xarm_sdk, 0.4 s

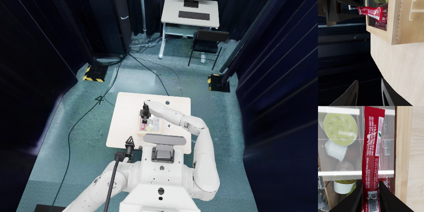R 514 165 121, -18 13 -98, 1 99 13, 22. L 311 258 146, 96 3 -26, -26 0 -96, 33. Camera -16 20 1446, 45 2 -89, 7 -100 2
right.set_servo_cartesian([514.1, 165.2, 120.5, 172.5, -10.4, -179.3])
right.set_gripper_position(210)
left.set_servo_cartesian([311.5, 257.8, 146.3, -105.3, 0.4, -88.1])
left.set_gripper_position(309)

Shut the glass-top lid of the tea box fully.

right.set_servo_cartesian([515.5, 166.2, 95.9, 172.7, -10.4, -179.5])
right.set_gripper_position(167)
left.set_gripper_position(307)
